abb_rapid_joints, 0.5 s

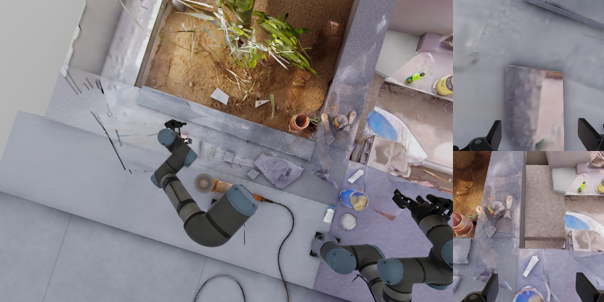R joints -71 -53 -111 -77 81 15, 379 -360 425, 50 1 -87, 2 -100 0, 87. L joints -26 -97 -126 -47 90 45, 313 639 54, 0 1 -100, 32 -95 -1, 87. Camera 282 353 1422, 5 2 -100, 30 -95 0
T_ROB_R: MoveAbsJ [-71.2,-53.3,-111.2,-76.7,81.3,15.0], vmax, fine, tool0;
T_ROB_R: g_MoveTo 87.0;
T_ROB_L: MoveAbsJ [-26.2,-96.9,-126.0,-47.0,90.2,44.7], vmax, fine, tool0;
T_ROB_L: g_MoveTo 87.2;

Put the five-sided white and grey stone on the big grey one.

T_ROB_R: g_MoveTo 87.6;
T_ROB_L: MoveAbsJ [-26.0,-98.9,-126.8,-44.3,90.2,45.1], vmax, fine, tool0;
T_ROB_L: g_MoveTo 87.6;
